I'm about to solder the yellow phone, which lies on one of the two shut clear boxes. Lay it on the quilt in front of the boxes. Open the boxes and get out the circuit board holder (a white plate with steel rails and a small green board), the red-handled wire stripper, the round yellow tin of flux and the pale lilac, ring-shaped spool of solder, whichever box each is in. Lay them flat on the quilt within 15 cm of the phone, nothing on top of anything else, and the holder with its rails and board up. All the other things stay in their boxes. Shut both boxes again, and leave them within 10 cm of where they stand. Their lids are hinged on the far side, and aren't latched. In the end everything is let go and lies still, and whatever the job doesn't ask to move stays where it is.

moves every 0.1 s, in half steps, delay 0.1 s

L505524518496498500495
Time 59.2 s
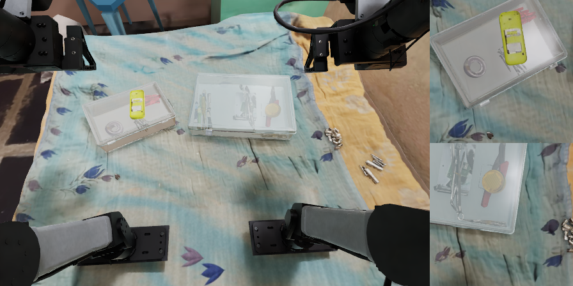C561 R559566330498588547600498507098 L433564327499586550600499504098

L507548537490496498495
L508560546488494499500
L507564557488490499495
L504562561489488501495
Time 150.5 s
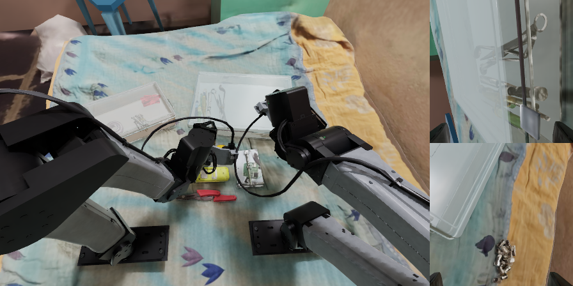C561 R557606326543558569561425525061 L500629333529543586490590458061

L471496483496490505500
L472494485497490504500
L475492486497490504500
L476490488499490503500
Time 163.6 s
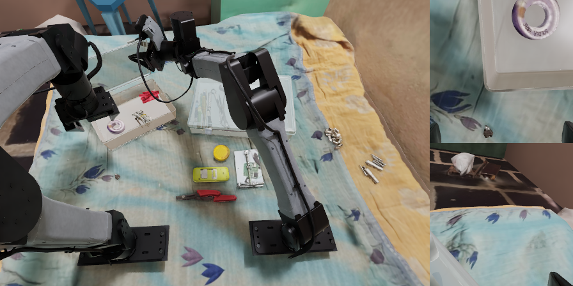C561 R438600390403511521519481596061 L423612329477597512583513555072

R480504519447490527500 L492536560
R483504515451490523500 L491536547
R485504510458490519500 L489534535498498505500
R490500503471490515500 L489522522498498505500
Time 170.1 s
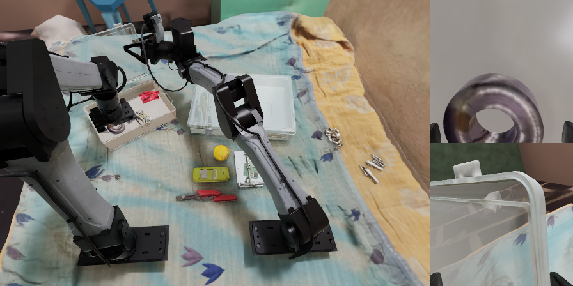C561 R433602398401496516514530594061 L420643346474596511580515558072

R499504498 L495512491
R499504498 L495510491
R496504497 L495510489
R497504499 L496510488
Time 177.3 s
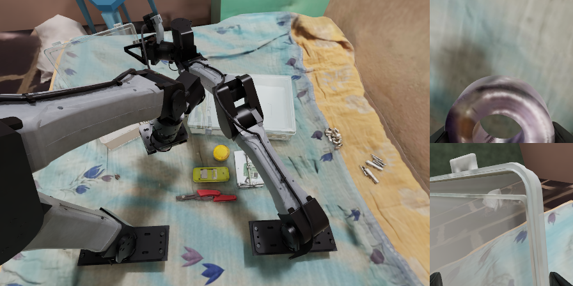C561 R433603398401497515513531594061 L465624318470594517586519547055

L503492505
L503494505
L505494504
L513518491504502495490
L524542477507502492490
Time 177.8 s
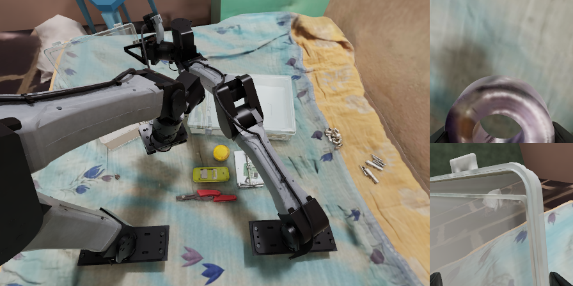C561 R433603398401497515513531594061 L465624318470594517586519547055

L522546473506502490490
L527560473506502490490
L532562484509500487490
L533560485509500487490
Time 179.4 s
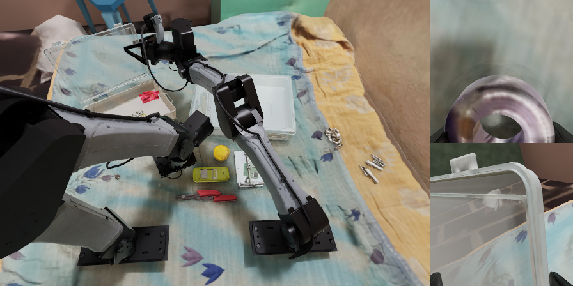C561 R433603398401497515513531594061 L470645312475594524587511547055

L509518491495502496490
L509518491494502496490
L508518489494502496490
L508518489494502496490
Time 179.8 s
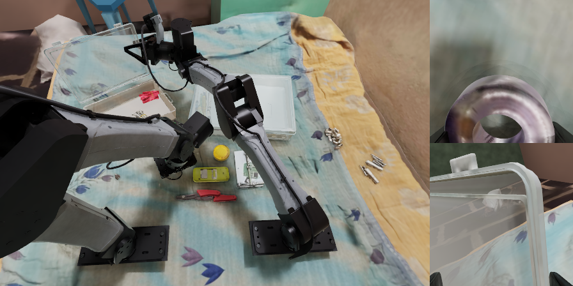C561 R433603398401497515513531594061 L470645312475594524588511547055

L508516489494502496490
L508516489494502496490
L508516489494502496490
L508516489494502496490
L508516489494502496490
L506514490
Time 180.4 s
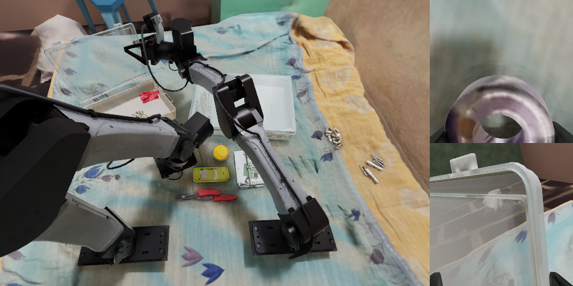C561 R433603398401497515513531594061 L471646312476594524588511547055

L503510492
L500506496
hold
hold
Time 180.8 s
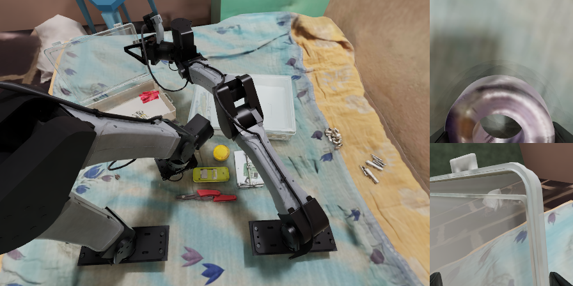C561 R433603398401497515513531594061 L471647311477595522588510546055

hold
hold
L497500499501500502516
L497500499501500502516
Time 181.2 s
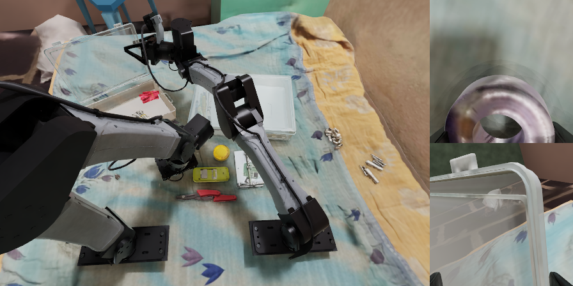C561 R433603398401497515513531594061 L471647311477595522588510546055

L497500499501500502515
hold
hold
hold
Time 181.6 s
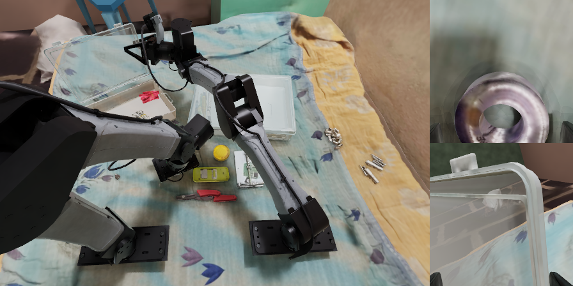C561 R433603398401497515513531594061 L471647311477595522588510546070

hold
R502496495512500496500 L496468500
R505494488523498493500 L493440499
R508488485530498489500 L493416499
R508458480542496490500 L481402503
R507432478551496490500 L462406499
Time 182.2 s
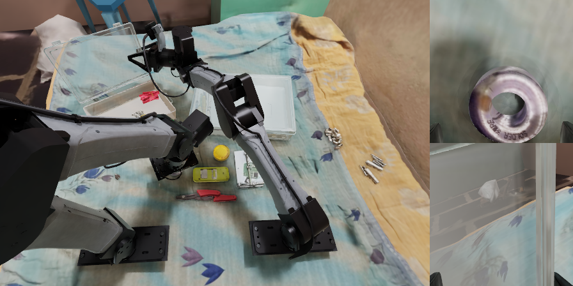C561 R434610397401501515515527595061 L471640311478595523588509546070

R507426478552494492500 L448418491497500504500
R506430477552494492500 L430432491497502504508
R508440476551494490500 L424442492498506501508
R508452476546494488500 L423450494498508501500
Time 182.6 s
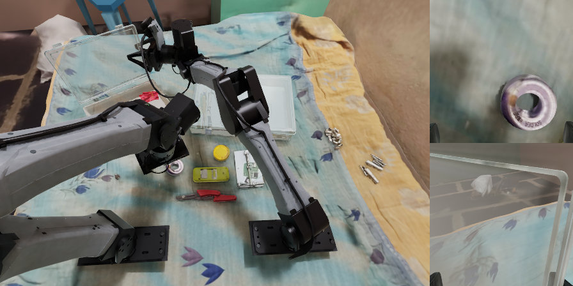C561 R435606395401504515515506599061 L464629311478595524587507549075

R508454476545494486500 L422458493497510499506
R508454476546494488500 L425464489495512498506
R510454475545494486500 L427468488496514497500
R510454475545494486500 L429466489498516496505
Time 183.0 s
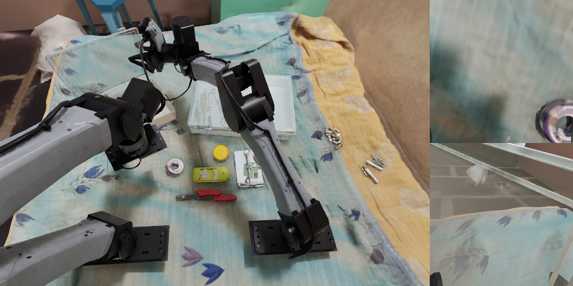C561 R436605392401508514513487598061 L450622311477594525585507552083

R510454475546494485500 L431466492497518495505
R510456475545494486500 L435466495499518494500
R511462474544494484500 L437460500502518495506
R511466472544494484500 L437450509506520495506
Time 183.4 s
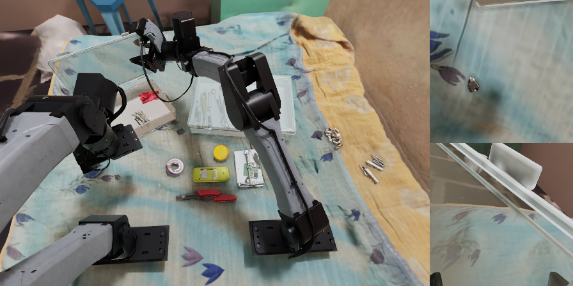C561 R438602390402512514509467594061 L436619308478595522585507553088

R511470474541496484500 L438446516510520493500
R513472473540496482500 L436446515511520495506
R515474472541498479500 L436450515510520493505
R517478471539498480500 L438452516508520494500
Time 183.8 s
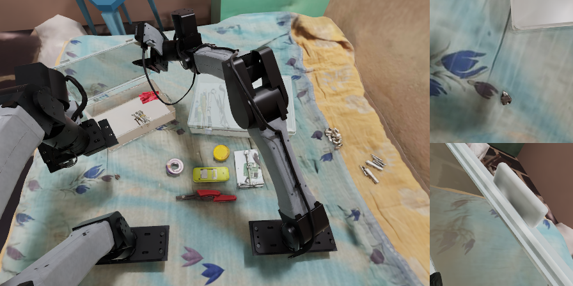C561 R440601387403518514503450587061 L423613308481595523585504553096

R519482466544500476500 L463464516509520495500
R522488464546504472500 L489472519508520498500
R523494461549508468500 L505480515508516498500
R523494461553510466500 L506480517508512498500
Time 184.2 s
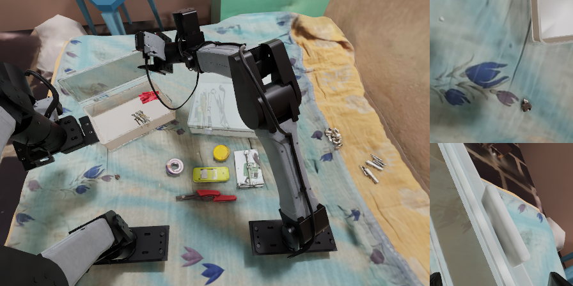C561 R444602382405526519497435576061 L416610307483596523587503550097

R524496463552512465500 L504480516511508499500
R526498467552514465500 L502480517511508499500
R525500469552518465500 L502480517511506499500
R526500471552522465500 L502478517511506499500
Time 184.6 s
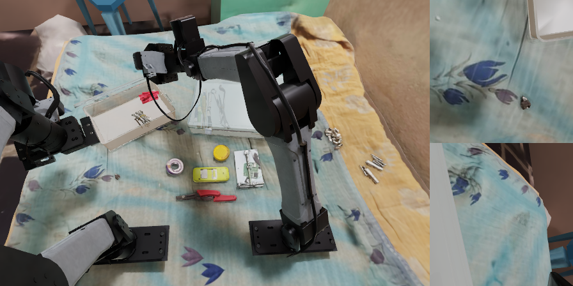C561 R448606375412538530487422561061 L417610307484596523588503548097

R522502473550528466500 L502478517509506500500
R519500477549532468500 L502478517509506500500
R521500480547538474500 L499478516509506500500
R524502481545544477500 L500478518511506499500
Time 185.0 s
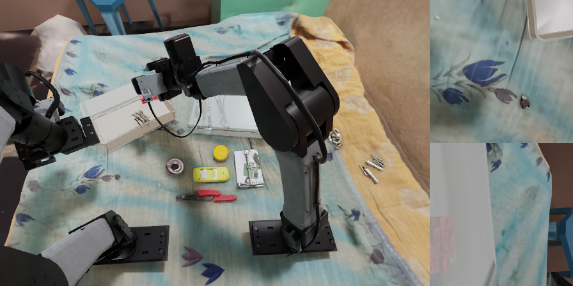C561 R452613368425547547477415548061 L417610307485596523588503548097

R531504482541550484500 L500480518511506499500
R534500483539554489500 L500478518512504501500
R539498480534560496500 L500478518510504502500
R542494481530564502500 L500480518510504502500
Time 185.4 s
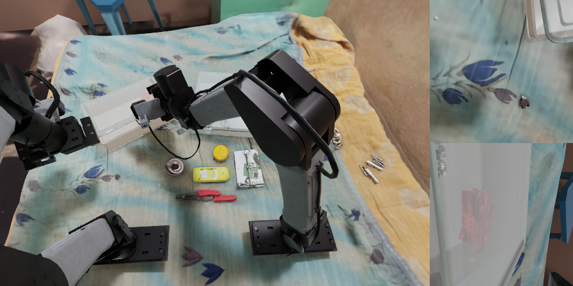C561 R455623360443549566473413541061 L417610307485596523588502548097

R540498486524556508500 L499478516512504501500
R535506493520548512500 L499478516511504499500
R530520502514534513500 L499480516511504499500
R524536503510524511500 L499480516510504502500
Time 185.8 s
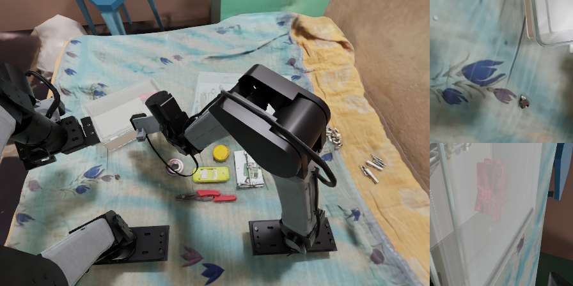C561 R459627355459542581480409537061 L417610307485596523588502547097

R533522481505516506500 L500480518510504502500
R540496459505510506500 L499480516510504502500
R545460452505508506500 L499480516511504499500
R543418460507510510500 L499480516511504499500
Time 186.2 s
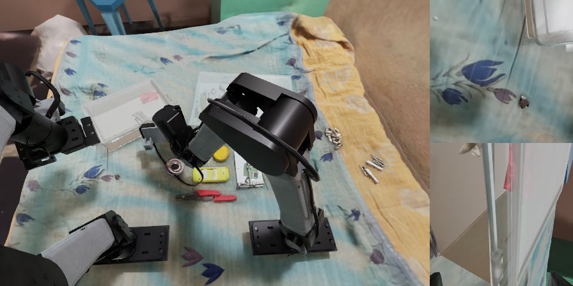C561 R466634351466543583480410538061 L417610307485596523588502547097

R539390471509512513500 L499480516511504499500
R532416479507510510500 L500480518510504502500
R552456474501514502512 L500478518510504502500
R569486467495518496512 L499480516510504502500
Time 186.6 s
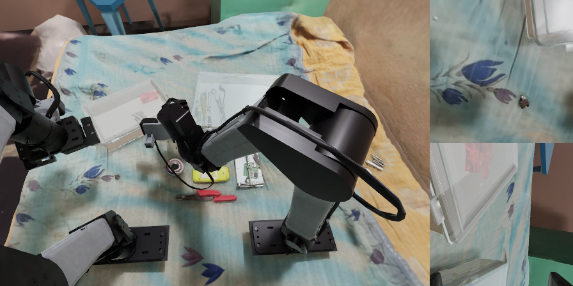C561 R471619347465535587489406533064 L417610307485596523588502547097

R586488461495520494507 L497480517511504499500
R568478470497518499500 L499480516511504499500
R567472473500518500509 L499480516511504499500
R573476472500520500509 L500480518510504502500
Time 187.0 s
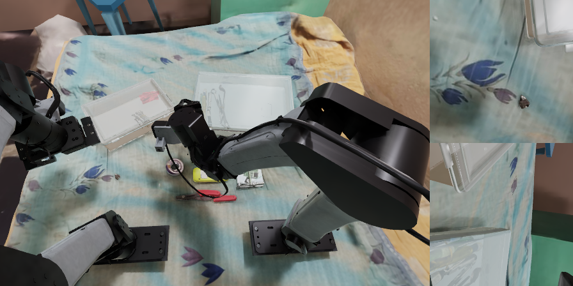C561 R482616342472537589490407535075 L417610307485596523588502547097

R587478464499522498500 L500480518510504502500
R573480472499520498500 L499480516510504502500
R573480472499520498508 L499480516511504499500
R577484470496520497508 L499480516511504499500
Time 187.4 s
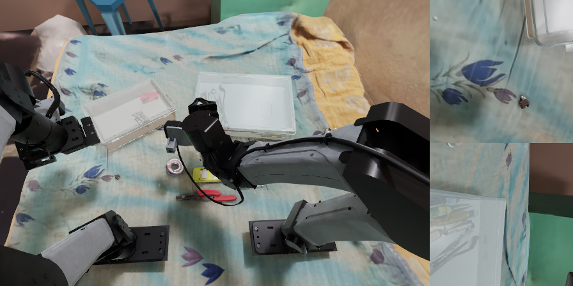C561 R492612337479536591493407535083 L417610307485596523588502547097

R587486464495522496505 L499480516511504499500
R575488471495520496500 L500478518510504502500
R570494475495520496509 L500480518510504502500
R565502478494518492509 L499478516512504501500
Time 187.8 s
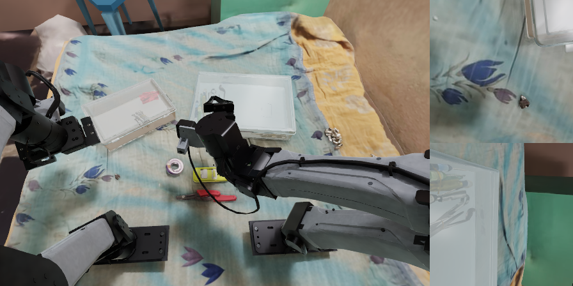C561 R502607333485535593498406535092 L417610307485596523588502547097

R562504477495516494505 L499480516511504499500
R553502480496514493500 L499480516511504499500
R547502483497512495500 L499480516510504502500
R541504488496512493500 L500480518510504502500
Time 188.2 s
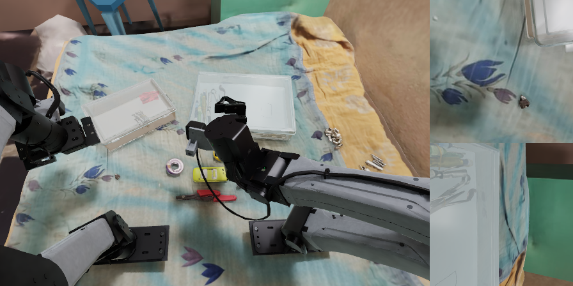C561 R509605330490536593499407536098 L417610307485596523588502547097

R537504488497512495500 L499480516510504502500
R536502491497512495500 L497478517511504499500
R534502492498510496500 L499480516511504499500
R533500490498510496500 L499480516511504499500
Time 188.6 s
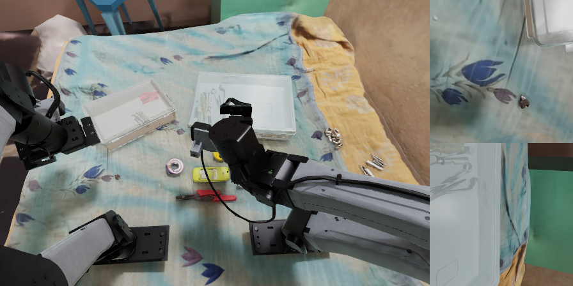C561 R512605328492537593498407537098 L417610307485596523588502547097

R529502492498510496500 L500478518510504502500
R524504494498508496500 L500478518510504502500
R521506496498508496500 L499480516510504502500
R517504498499506498500 L497480517511504499500
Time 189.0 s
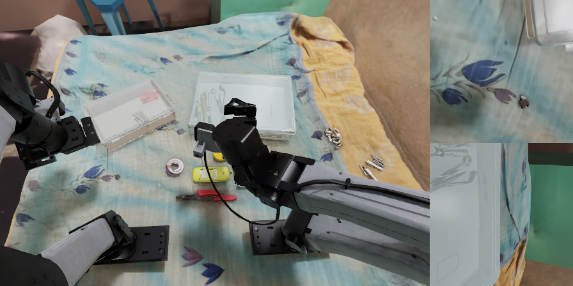C561 R514604327494537593499407537098 L417610307485596523588502547097

R517504498499506498500 L499480516511504499500
R515504499499506498500 L499478516511504499500
R514502497 L500478518510504502500
R514504497 L500480518510504502500
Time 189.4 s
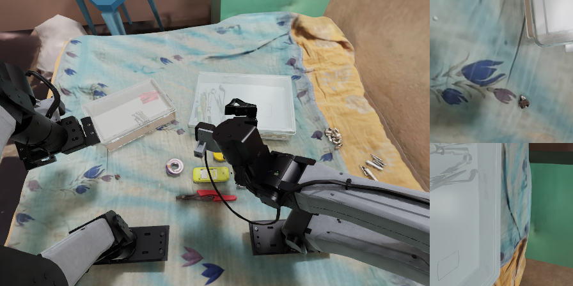C561 R515604327494537593499407537098 L417610307485596523588502547097

R513504498 L499480516510504502500
R513502498 L497480517511504499500
R513502498 L499480516511504499500
R513502498 L499480516512504501500
R513502498 L500480518510504502500
R513502498 L499480516510504502500
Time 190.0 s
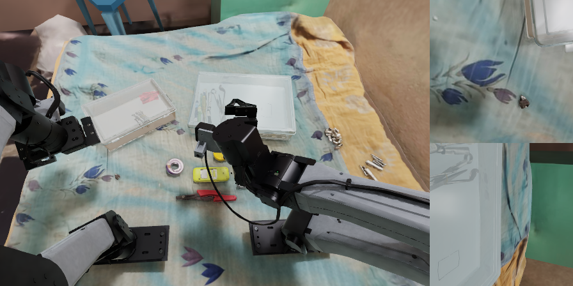C561 R515605327495537593498407537098 L417610307485596523588502547097

R511502499 L497480517510504502500
R509502500 L497480517511504499500
R506502499 L499480516511504499500
R504502500 L499480516512504501500
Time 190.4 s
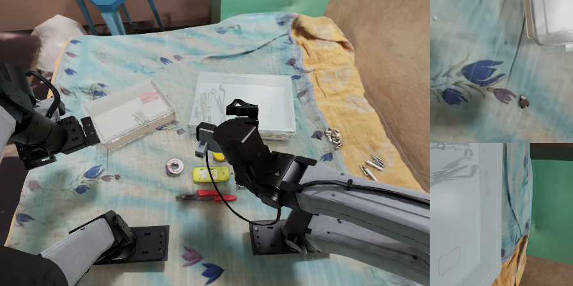C561 R516605327496537593499407537098 L417610307485596523588502547097

R504500500 L500480518510504502500
L499480516510504502500
L497480517510504502500
L497478517511504499500
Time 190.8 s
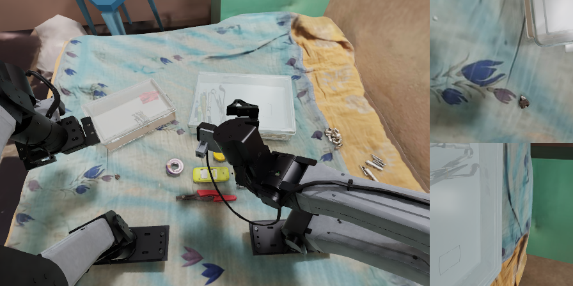C561 R516605327496538593499407538098 L417610307485596523588502547097

L499478516511504499500
L499478516512504501500
L500480518510504502500
L499480516510504502500
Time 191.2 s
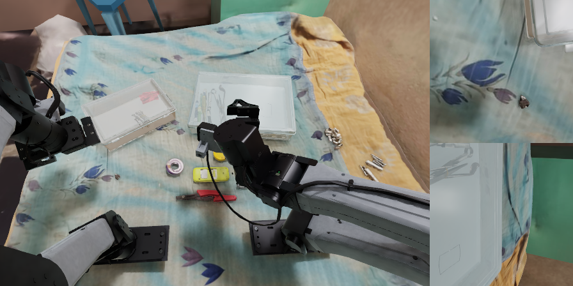C561 R516605327497538593499407538098 L417610307485596523588502547097

L497480517512504501500
L497480517511504499500
L499480516511504499500
L500480518510504502500
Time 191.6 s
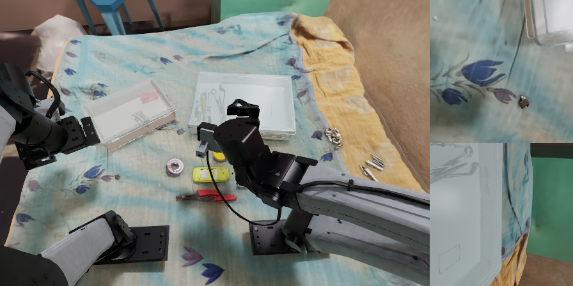C561 R516605327497537593499407537098 L417610307485596523588502547097

L500480518510504502500
L497480517510504502500
L497480517511504499500
done
